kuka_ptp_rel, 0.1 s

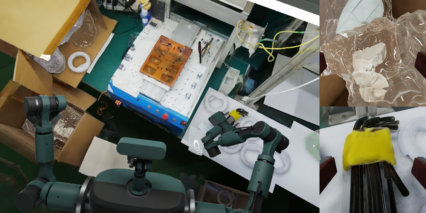R joints 41 74 116 102 36 -83 -13, 470 -434 33, 56 -59 -57, -72 -70 2, 73. L joints -73 88 138 -119 57 30 83, 334 621 -63, 24 37 -90, 85 -53 1, 86. Camera 132 -67 1275, 28 4 -96, 13 -99 0

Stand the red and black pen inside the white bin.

R: GRIP(71.1)
L: GRIP(85.2)
